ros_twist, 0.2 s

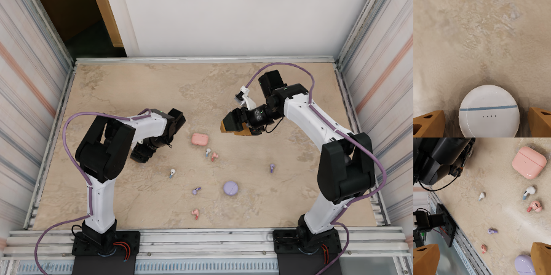R 301 -78 176, -6 77 -63, 30 -59 -75, 72. L 331 240 19, 20 62 -76, 95 -31 0, 65. Camera -167 -7 962, 49 0 -87, -1 -100 -1

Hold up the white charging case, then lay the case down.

right_twist: {linear: {x: 0.000, y: 0.000, z: 0.000}, angular: {x: 0.00, y: 0.00, z: 0.00}}
right_gripper: {position: 0.072}
left_twist: {linear: {x: -0.001, y: 0.003, z: -0.001}, angular: {x: -0.02, y: -0.01, z: 0.01}}
left_gripper: {position: 0.065}
